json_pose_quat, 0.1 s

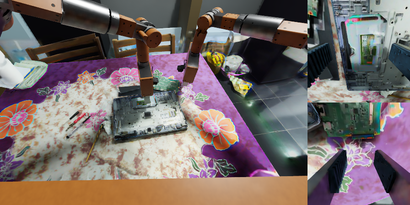R 605 -171 56, 12 3 -99, 97 -24 11, 38. L 500 27 75, 2 -1 -100, -99 -14 -2, 79. Base. Head 0 52. Camera 57 1 552, 63 -1 -77, -2 -100 0
{"right": {"position": [0.605, -0.171, 0.056], "rotation": [0.026, 0.784, 0.618, 0.055], "gripper": 0.038}, "left": {"position": [0.500, 0.027, 0.075], "rotation": [0.004, -0.755, 0.656, -0.009], "gripper": 0.079}, "base": [0.000, 0.000, 0.000], "head": [0.000, 0.908]}

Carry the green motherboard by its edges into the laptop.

{"left": {"position": [0.537, 0.024, 0.075], "rotation": [0.009, -0.719, 0.694, -0.039], "gripper": 0.078}, "head": [0.000, 0.906]}
